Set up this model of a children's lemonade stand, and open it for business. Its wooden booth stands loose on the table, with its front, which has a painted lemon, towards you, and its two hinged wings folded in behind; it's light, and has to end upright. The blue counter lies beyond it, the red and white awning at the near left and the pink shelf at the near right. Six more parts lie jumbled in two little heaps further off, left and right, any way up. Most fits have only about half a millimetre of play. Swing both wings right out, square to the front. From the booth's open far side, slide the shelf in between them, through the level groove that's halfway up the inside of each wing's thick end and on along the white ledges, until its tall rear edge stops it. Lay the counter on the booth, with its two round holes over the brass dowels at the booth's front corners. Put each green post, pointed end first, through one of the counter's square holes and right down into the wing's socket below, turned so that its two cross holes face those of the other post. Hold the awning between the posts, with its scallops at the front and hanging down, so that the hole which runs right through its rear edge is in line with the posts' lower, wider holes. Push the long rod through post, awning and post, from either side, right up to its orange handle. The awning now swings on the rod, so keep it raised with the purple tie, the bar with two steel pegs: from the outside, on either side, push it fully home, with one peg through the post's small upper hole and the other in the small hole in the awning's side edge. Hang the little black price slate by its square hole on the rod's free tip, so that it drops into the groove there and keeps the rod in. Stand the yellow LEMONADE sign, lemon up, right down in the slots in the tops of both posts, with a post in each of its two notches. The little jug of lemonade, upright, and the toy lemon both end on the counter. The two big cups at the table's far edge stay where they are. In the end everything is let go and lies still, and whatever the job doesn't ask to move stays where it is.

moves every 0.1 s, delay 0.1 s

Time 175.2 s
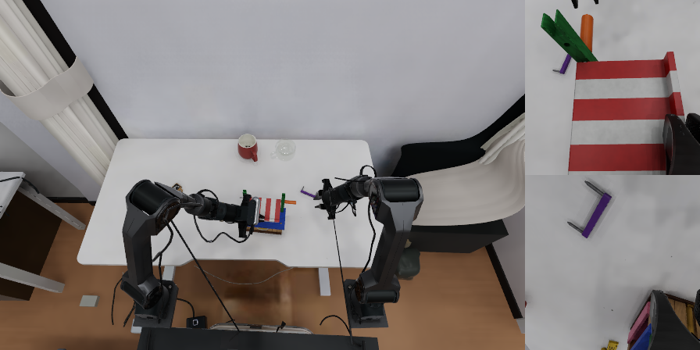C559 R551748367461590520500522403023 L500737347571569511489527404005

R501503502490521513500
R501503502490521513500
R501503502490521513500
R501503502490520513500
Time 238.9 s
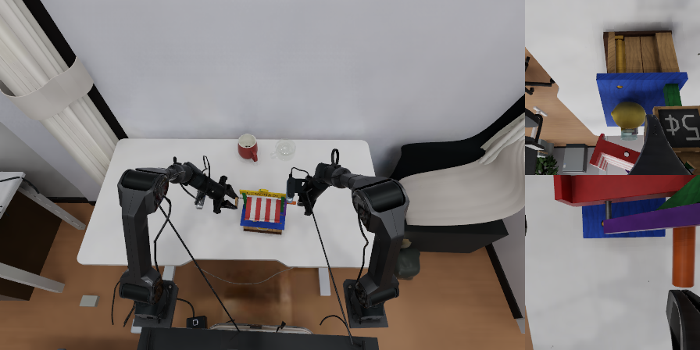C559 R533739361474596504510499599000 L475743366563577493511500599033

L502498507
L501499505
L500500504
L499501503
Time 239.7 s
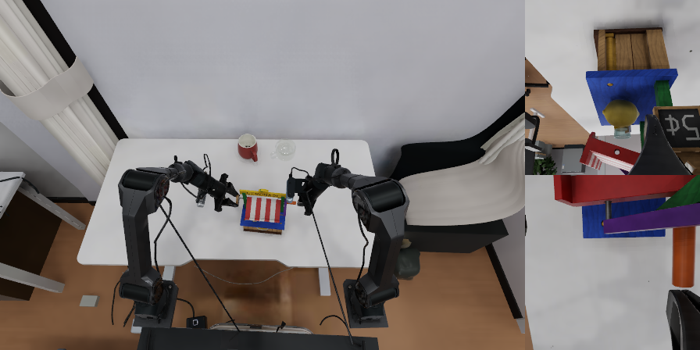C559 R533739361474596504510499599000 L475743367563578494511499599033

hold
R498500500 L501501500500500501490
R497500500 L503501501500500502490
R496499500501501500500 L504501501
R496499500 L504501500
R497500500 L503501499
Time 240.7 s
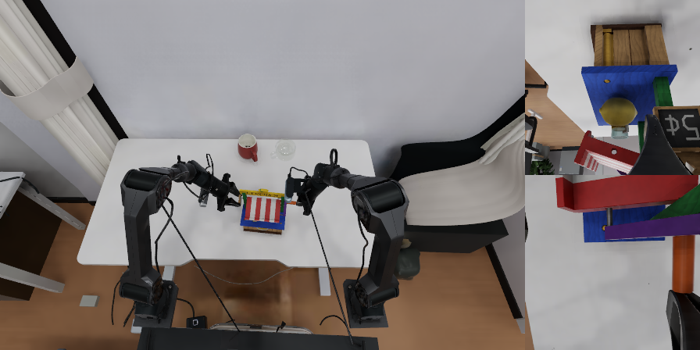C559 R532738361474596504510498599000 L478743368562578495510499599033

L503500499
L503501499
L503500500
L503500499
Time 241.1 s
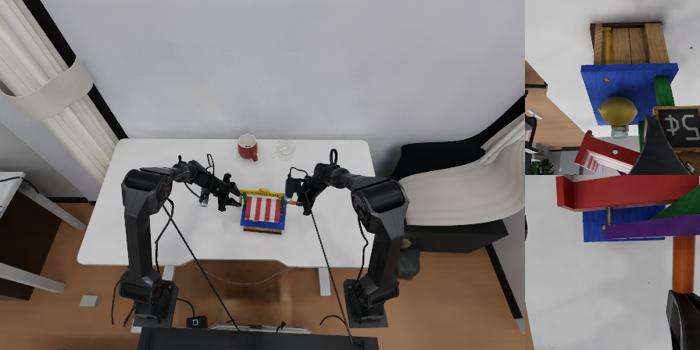C559 R532738361474597505510498599000 L478743368562578495510499599033

L503501499
hold
hold
hold
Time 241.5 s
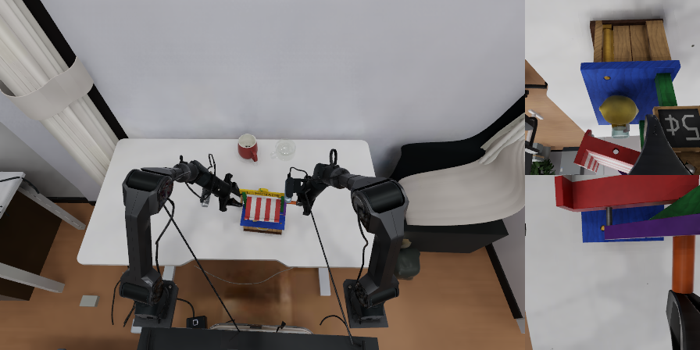C559 R532738361474597505510498599000 L479743368562578494510499599034

hold
L499500500500500500514
R499501499499502500500 L499500499500500500514
L495498499500501500511
L490497498
L487495499
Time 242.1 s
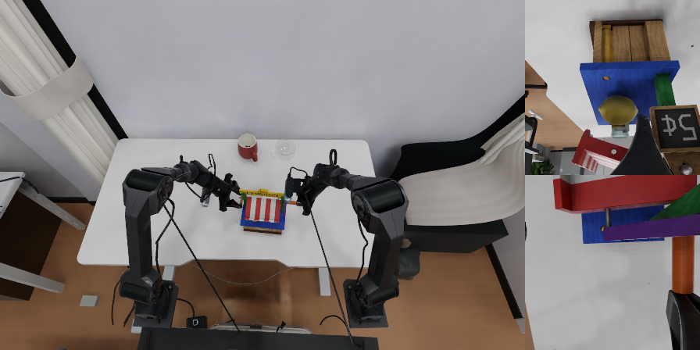C559 R532738361474597505512498599000 L479743368561579494511499599045

L486493498
L490493497
L495493496
L498493495499501499471
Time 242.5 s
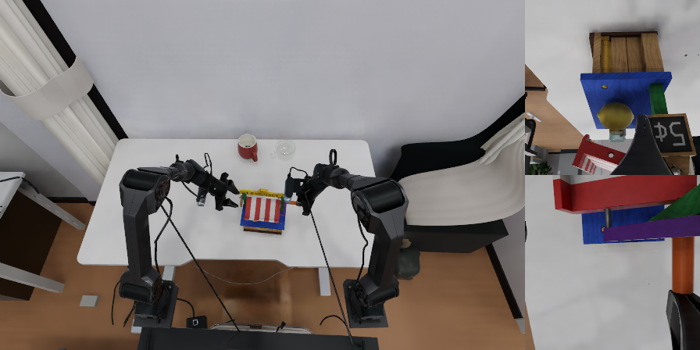C559 R532738361474597505512498599000 L475743369561579495509499600045

L499494495499501499471
L499494496499501499483
L499495497
L499497498
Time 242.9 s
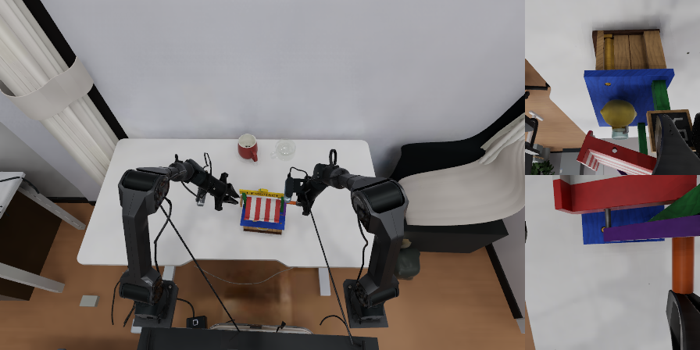C559 R532738361474597505512498599000 L475742368561579494511499599016

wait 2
L504500501
L508500502501499500500
L509501502
L510501502
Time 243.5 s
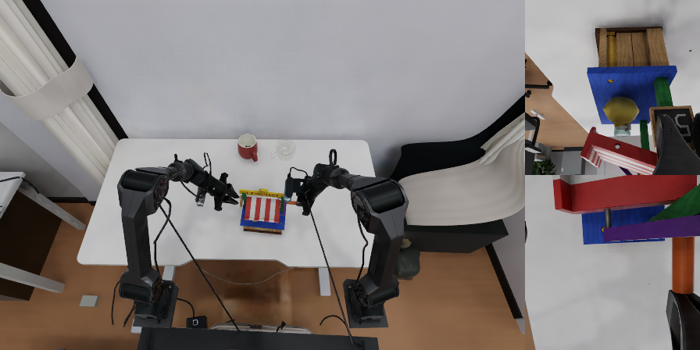C559 R532739361474597505512498599000 L476741367561579493512500599016

L508501503
L507501505
L507501505
L507501505
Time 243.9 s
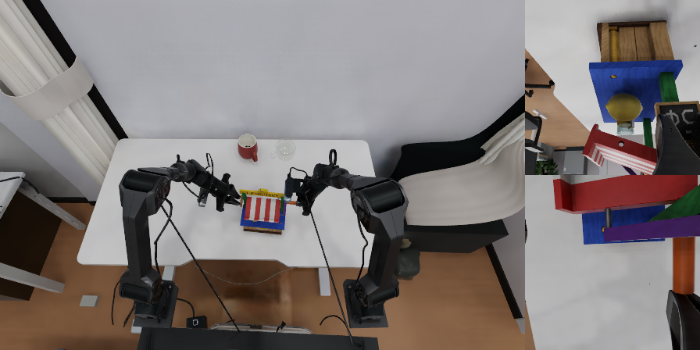C559 R532739361474597505512498599000 L477741366561579493512500599016

L507501505
L507501506
L506501506
L505501506
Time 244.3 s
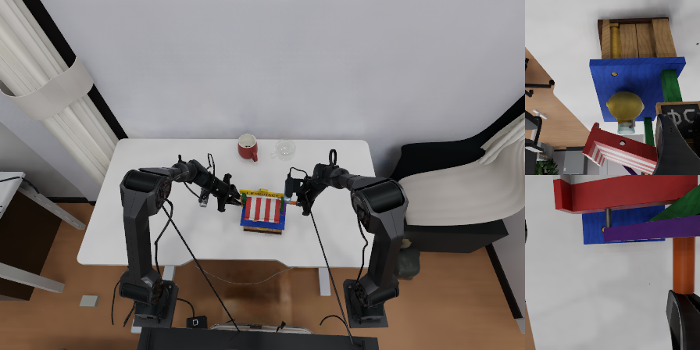C559 R532739361474597505512498599000 L479741366561579493512500599016

L504501506
L504501506
L500501504
L497500501500500500500
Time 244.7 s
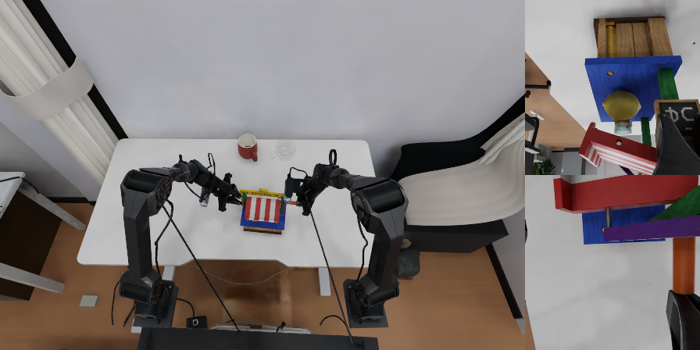C559 R532739361474597505512498599000 L479741367561579495511499599016

L496500500
L493500500
L491500500
L492500499
L494500498
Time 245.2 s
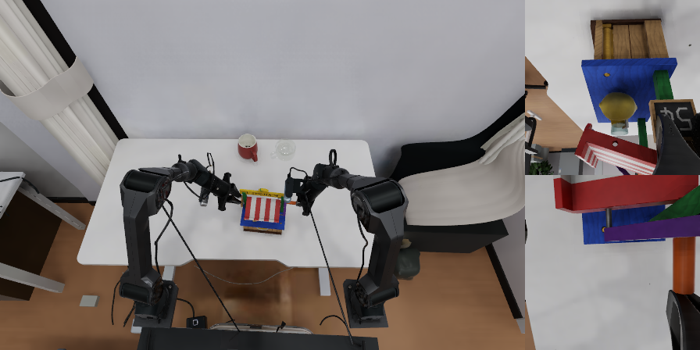C559 R532739361474597505512498599000 L478741368561579495509499600016

L496500497
L497500496
L498500496
L498500496
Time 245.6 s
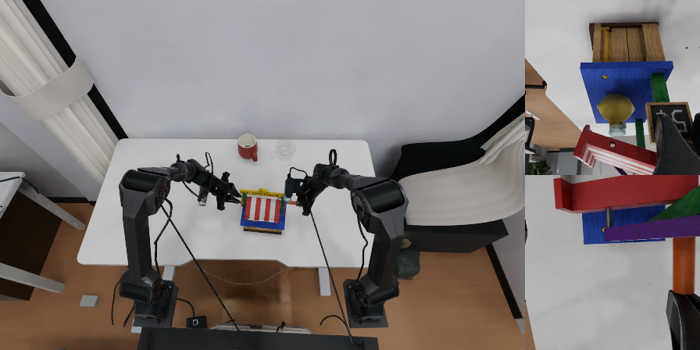C559 R532739361474597505512498599000 L477741368561579495509499600016

L498500497
L499500498
hold
hold
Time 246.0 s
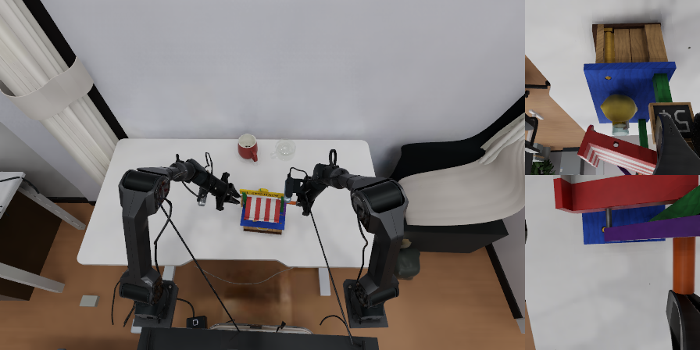C559 R532739361474597505512498599000 L477741367561579494511499599016

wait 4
R508496499 L489500501
R516493497 L479501502
R528491496 L470500503
R535490496 L469500503
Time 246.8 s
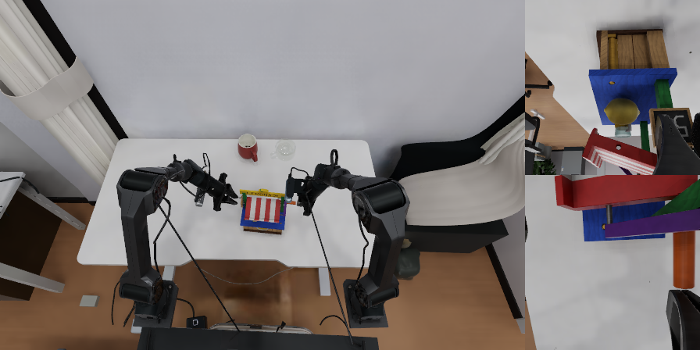C559 R536737360475597506512498599000 L470742368562579494510500599016

R534491495 L474499502
R529494495 L479500502
R524497495 L484500501
R520499495 L487500502
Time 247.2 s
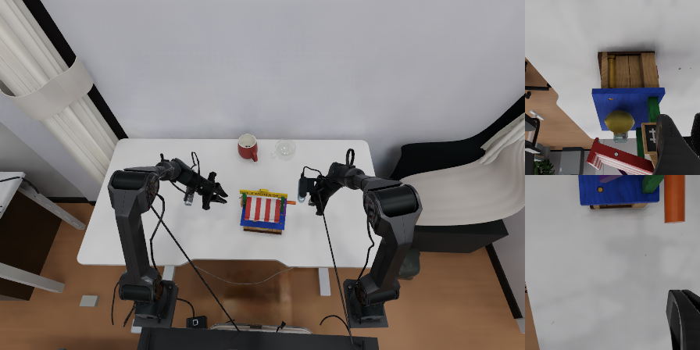C559 R544736360475597506512497599000 L463742369562579494510500599016

R516499495 L489500502
R513499496 L491500502
R512499496 L492500502
R511499496 L493500503
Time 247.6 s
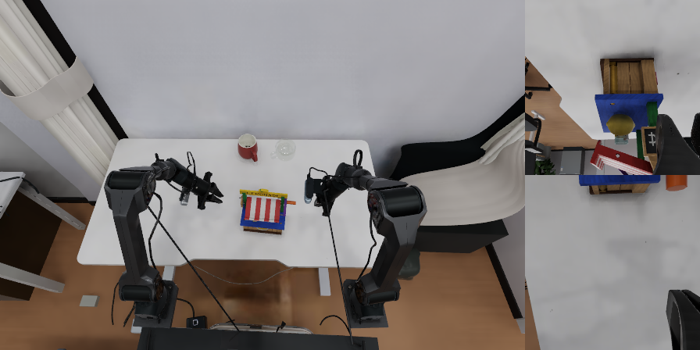C559 R549736359475597506512497599000 L460742369562578494510500599016

R511498496 L493500503
R511498496 L493500503
R508498496 L495500504
R505498496 L497500504
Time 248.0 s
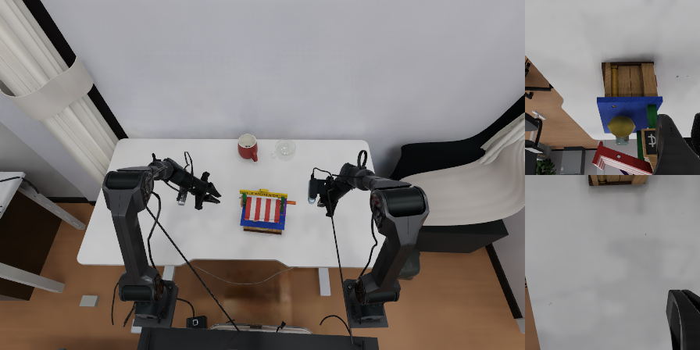C559 R551737359475597506512497599000 L458741369562578494510500599016

R503498497 L499500503
R503498497 L500500503
R502498497 L500500503
R501499498 L500501502
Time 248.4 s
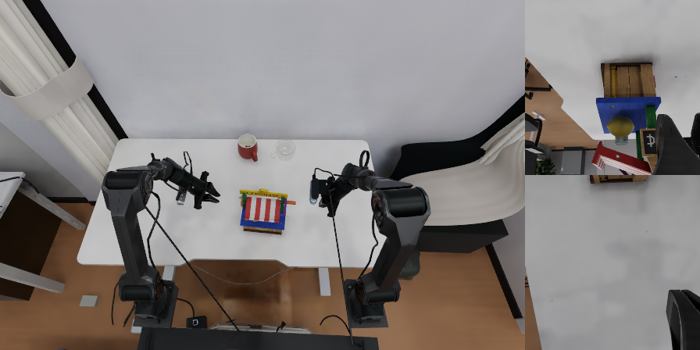C559 R552736358474597505512498599000 L458741369562578494510499599016

hold
hold
hold
R500500500499500500540 L500501500499500501540
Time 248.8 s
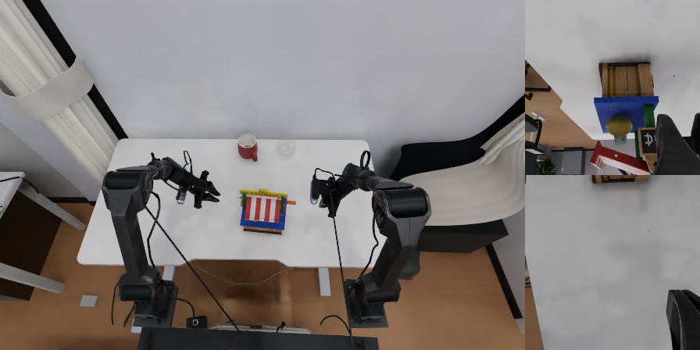C559 R552736358474596505512498599000 L458741370562578494511499599016

R500500500499500500540 L500501500499500501540
R500500501500500500540 L500501499500500500540
R500500502500500499540 L501500499499500500540
R500500502500500499540 L501500499499500500537
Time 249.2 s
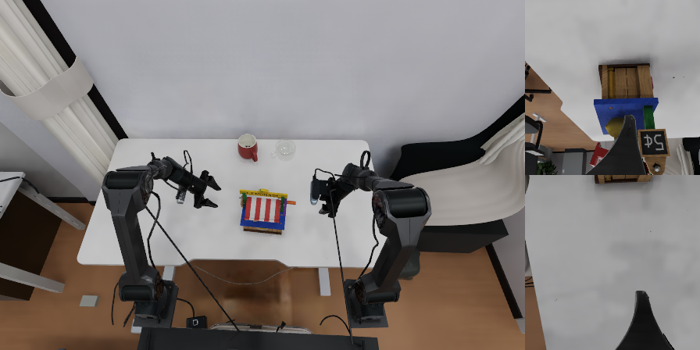C559 R552736357474596504512499599062 L457741370561579494511499599079

R500500502500500500537 L501500499499500500520
R500500501500500500521 L501500500500500500506
R500501500500500500507
hold
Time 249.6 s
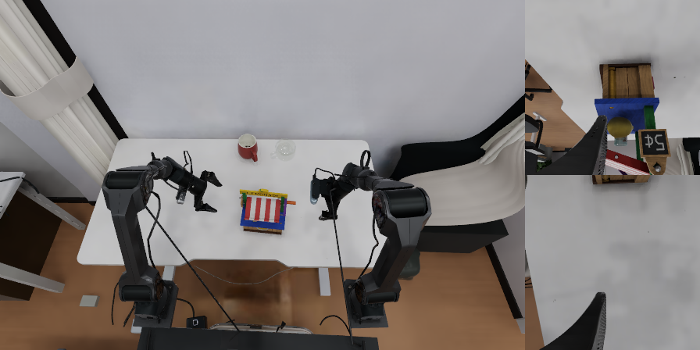C559 R552736358474596505512499599099 L457741370561579494511499599099

hold
hold
hold
hold
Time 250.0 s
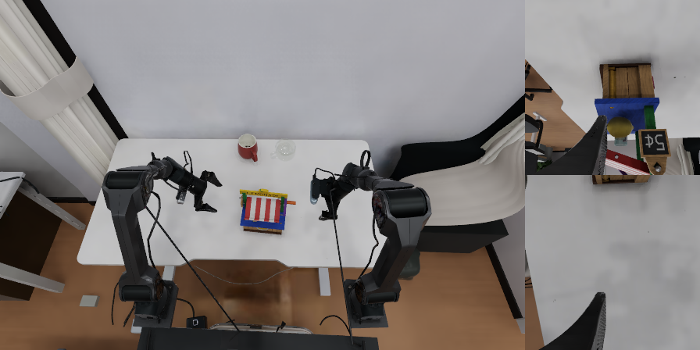C559 R552736358474596505512499599099 L457741370561579494511499599099

hold
hold
hold
hold
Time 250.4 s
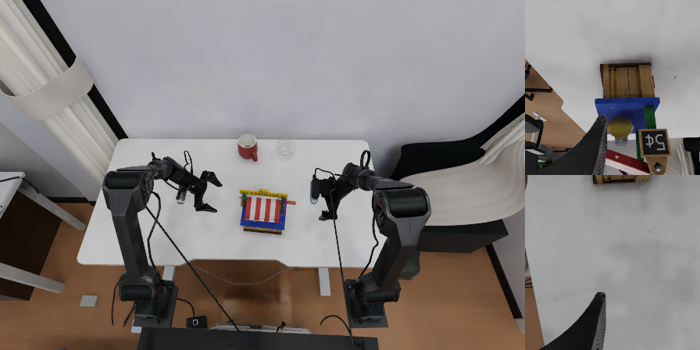C559 R552736358474596504512499599099 L458741370561579494511499599099

hold
hold
hold
hold
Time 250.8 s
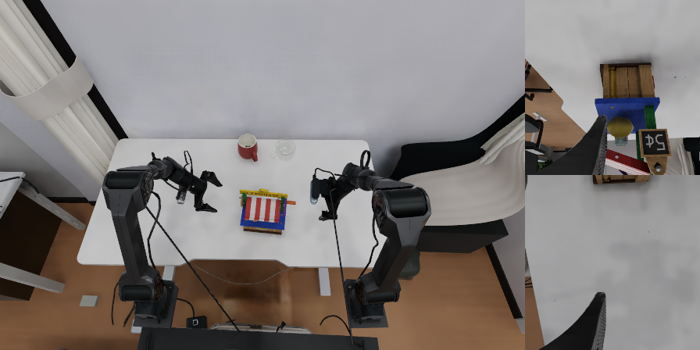C559 R552736358474596504512499599099 L458741370561579494511499599099

done
